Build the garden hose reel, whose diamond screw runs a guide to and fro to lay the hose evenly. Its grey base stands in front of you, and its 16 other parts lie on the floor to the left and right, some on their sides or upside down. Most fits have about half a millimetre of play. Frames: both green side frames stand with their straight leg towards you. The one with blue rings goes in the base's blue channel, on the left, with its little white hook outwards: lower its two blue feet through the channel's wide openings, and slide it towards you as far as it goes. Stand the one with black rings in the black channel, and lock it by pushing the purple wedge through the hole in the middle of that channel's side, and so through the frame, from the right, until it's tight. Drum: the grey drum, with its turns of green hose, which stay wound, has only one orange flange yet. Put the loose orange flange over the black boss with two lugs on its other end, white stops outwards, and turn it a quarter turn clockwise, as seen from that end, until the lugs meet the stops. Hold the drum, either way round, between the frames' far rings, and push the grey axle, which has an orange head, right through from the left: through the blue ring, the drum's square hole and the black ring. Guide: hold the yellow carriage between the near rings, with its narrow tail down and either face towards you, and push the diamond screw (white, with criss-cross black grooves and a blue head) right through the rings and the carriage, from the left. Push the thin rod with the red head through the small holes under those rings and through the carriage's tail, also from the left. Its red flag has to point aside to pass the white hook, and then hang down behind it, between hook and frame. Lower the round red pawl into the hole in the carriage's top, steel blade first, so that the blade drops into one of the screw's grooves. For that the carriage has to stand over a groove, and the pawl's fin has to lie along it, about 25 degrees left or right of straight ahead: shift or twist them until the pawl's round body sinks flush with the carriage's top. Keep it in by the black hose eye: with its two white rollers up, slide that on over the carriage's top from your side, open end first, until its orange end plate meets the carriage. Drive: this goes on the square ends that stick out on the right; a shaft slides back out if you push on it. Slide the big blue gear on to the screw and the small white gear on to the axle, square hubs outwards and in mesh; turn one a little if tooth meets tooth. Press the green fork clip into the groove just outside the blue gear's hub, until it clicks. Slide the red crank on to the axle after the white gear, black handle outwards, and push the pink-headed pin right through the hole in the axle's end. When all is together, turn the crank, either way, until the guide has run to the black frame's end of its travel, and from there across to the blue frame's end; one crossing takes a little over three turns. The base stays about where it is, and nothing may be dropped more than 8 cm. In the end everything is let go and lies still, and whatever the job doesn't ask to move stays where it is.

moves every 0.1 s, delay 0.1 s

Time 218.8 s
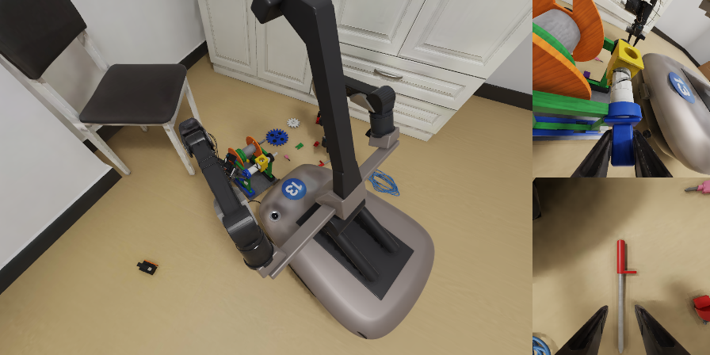C557 R592748451504599486449514585033 L476718392570572503556449435022

R504504500
R502502500
hold
hold
R501510497
R500519495
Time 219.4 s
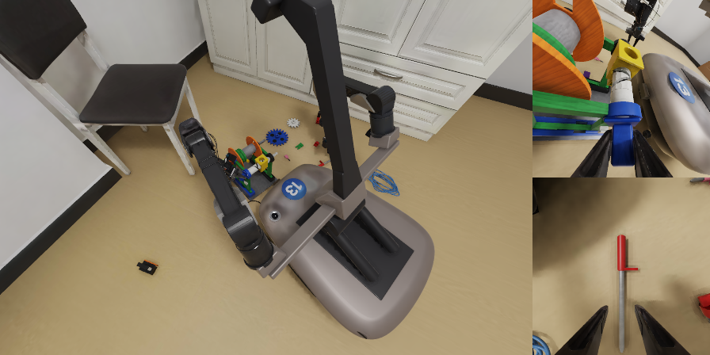C557 R593750451505599486449515585033 L476718392569572503556449435022

R502524493
R504525492
R503521492
R503516494
R501510495
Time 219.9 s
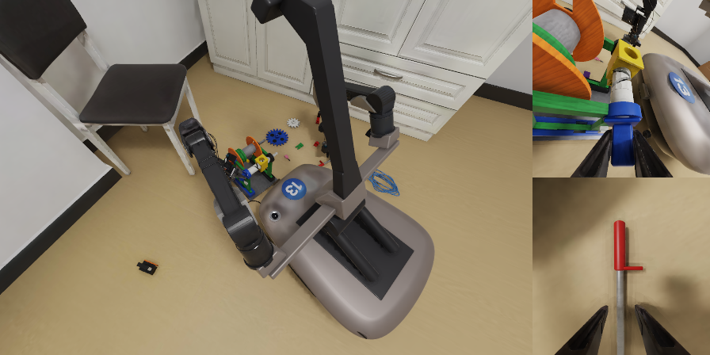C557 R594760450506599486450515585033 L476718392569572503556449435022

R501508497
R500505497
R500503498
R500501498499500500468
R500501499500500500468
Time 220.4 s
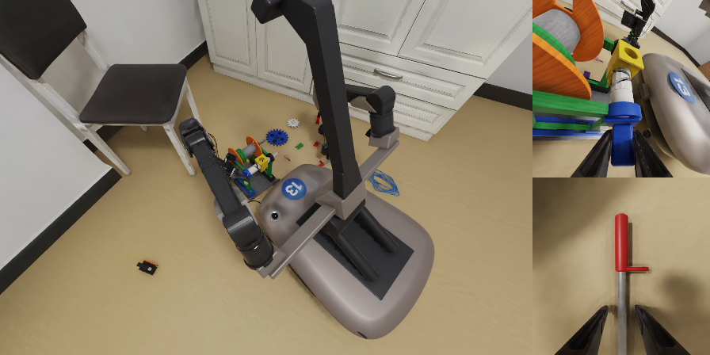C557 R594762449506599486450515585020 L476718392570572503556449435022

R500500499500500500481
R500500499500500500492
R500500499500500500492
R500500499500500500492
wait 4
R501497501
R502494502
R501482503
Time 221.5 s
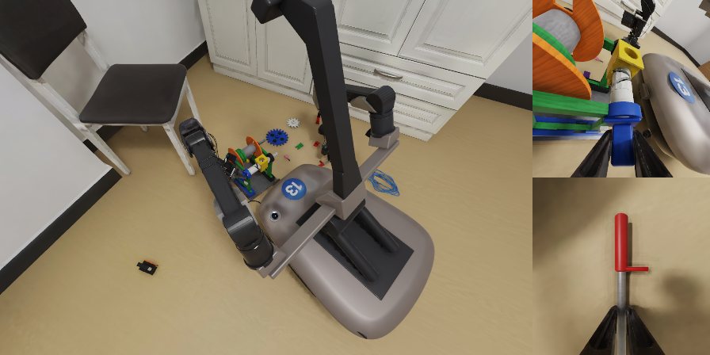C557 R594761449506599486450516585010 L476718392569572503556449435022

R500472503
R498478506
R497490507
R499497506
R499498505
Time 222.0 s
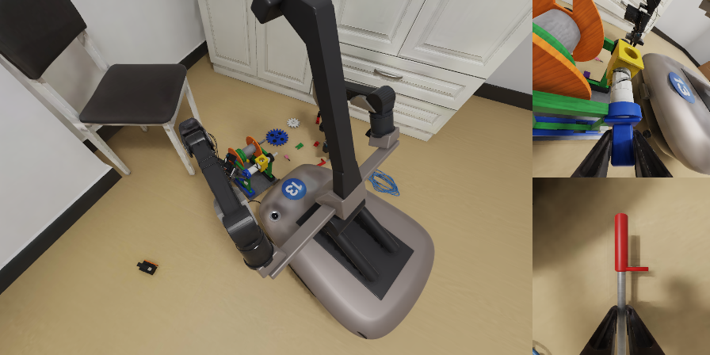C557 R594755448507599485449516585010 L476718392569572503556449435022

R499498505
R499498505
R500499504
R500499502
hold
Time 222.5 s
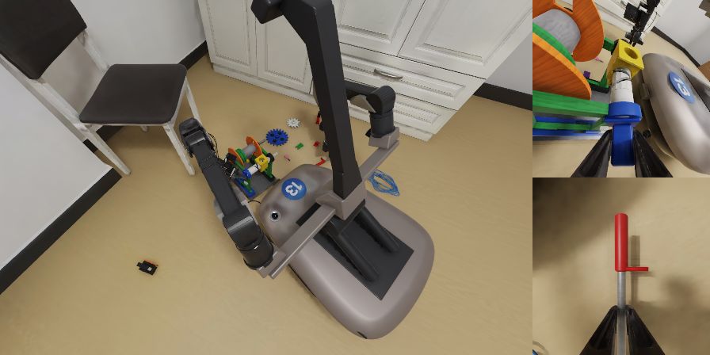C557 R594754449506599486449515585010 L476718392569572503556449435022

hold
hold
hold
R500492499 L500500500501500500518
R499483500499501501492 L500500500501500500518
R485481502 L498503496499501502512
